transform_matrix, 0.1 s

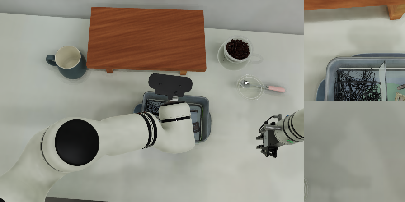R 258 -306 122, 0 0 -100, -99 11 0, 18. L 347 -64 49, 27 -3 -96, -12 -99 0, 2. Camera 149 2 851, 30 -2 -95, -1 -100 2
right matrix: -0.106 -0.994 -0.003 0.258 -0.994 0.106 -0.003 -0.306 0.003 0.003 -1.000 0.122; gripper: 0.018
left matrix: 0.956 -0.118 0.269 0.347 -0.113 -0.993 -0.034 -0.064 0.271 0.002 -0.963 0.049; gripper: 0.002

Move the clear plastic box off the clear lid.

left matrix: 0.956 -0.117 0.268 0.348 -0.112 -0.993 -0.034 -0.064 0.270 0.003 -0.963 0.050; gripper: 0.000
